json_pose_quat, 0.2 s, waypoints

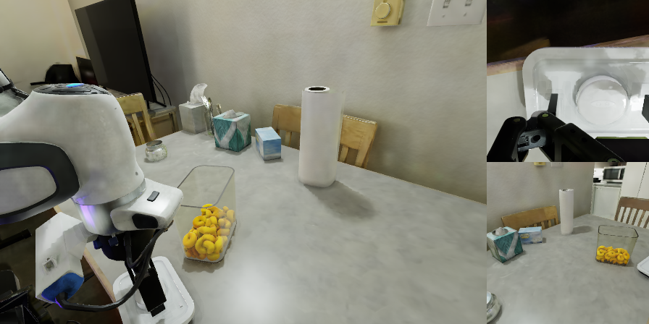R 357 -102 44, 0 -1 -100, 20 98 -1, 84. Camera 279 -429 433, 63 62 -47, 68 -73 -6
{"arm": {"position": [0.357, -0.102, 0.044], "rotation": [0.002, 0.098, 0.995, -0.006], "gripper": 0.084}}

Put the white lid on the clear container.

{"arm": {"position": [0.359, -0.102, 0.044], "rotation": [0.000, 0.089, 0.996, -0.001], "gripper": 0.043}}
